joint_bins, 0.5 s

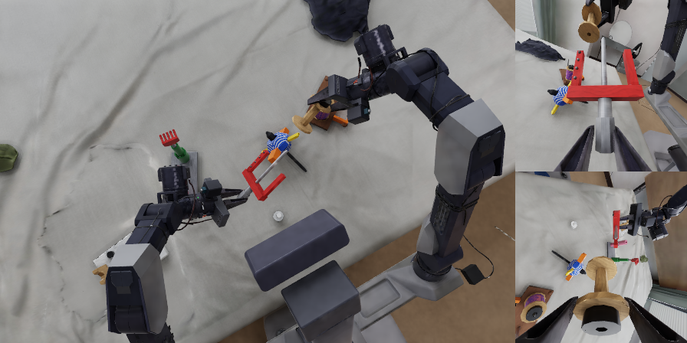R joints -3 96 -106 55 35 -148, 427 -258 333, 32 56 -76, 39 66 65, 59. L joints -29 117 -94 26 -46 47, 348 4 212, -21 -84 -50, -93 1 38, 21. Camera 222 29 1070, 19 -11 -98, -50 -87 0

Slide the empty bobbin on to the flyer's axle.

142 116 150 111 137 142 49 128 128 128 128 128 128 0
